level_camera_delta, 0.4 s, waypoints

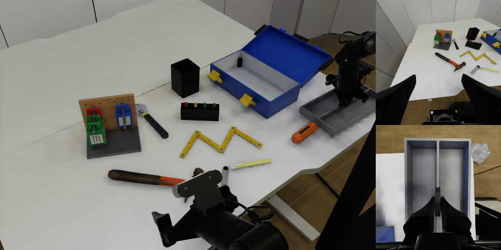R 518 755 925, 29 94 19, 57 0 -82, 10. L -11 575 394, -49 53 69, 84 7 55, 100. Camera 803, 0 68 73, 100 0 0

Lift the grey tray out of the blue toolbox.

R497503501500498501490 L500500500
